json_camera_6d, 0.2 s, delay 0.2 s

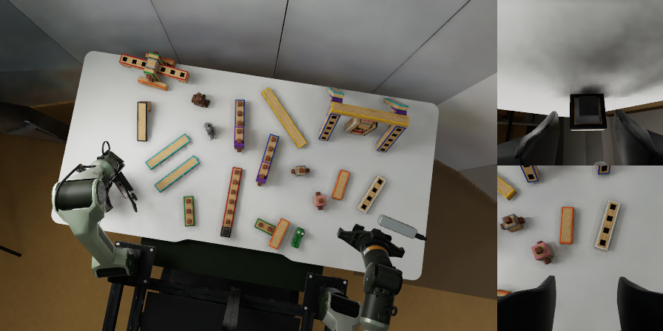R 308 166 1044, 12 -32 94, 95 31 -2, 45. L -509 108 1265, -57 50 65, 60 80 -9, 49. Camera 1295, 0 -11 -99
{"right": {"position": [0.308, 0.166, 1.044], "rotation": [0.284, -0.896, -0.341, 0.952, 0.307, -0.015], "gripper": 0.045}, "left": {"position": [-0.509, 0.108, 1.265], "rotation": [0.565, -0.342, 0.751, 0.596, 0.798, -0.086], "gripper": 0.049}}

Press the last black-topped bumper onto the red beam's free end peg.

{"right": {"position": [0.308, 0.166, 1.044], "rotation": [0.284, -0.896, -0.340, 0.951, 0.307, -0.015], "gripper": 0.047}, "left": {"position": [-0.509, 0.109, 1.265], "rotation": [0.566, -0.341, 0.751, 0.596, 0.798, -0.086], "gripper": 0.005}}
